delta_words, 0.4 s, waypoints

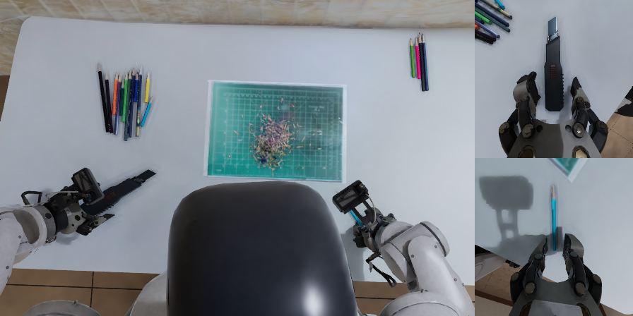R 276 1294 68, -17 95 25, 83 0 56, 31. L -298 1288 115, 56 75 34, 52 0 -85, 62. Camera 1313, 0 99 16, 100 0 0

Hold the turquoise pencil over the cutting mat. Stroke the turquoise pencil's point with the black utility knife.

R left 1 down 8 tipaway 0 close 1 L left 1 down 9 away 1 tipaway 0 close 1
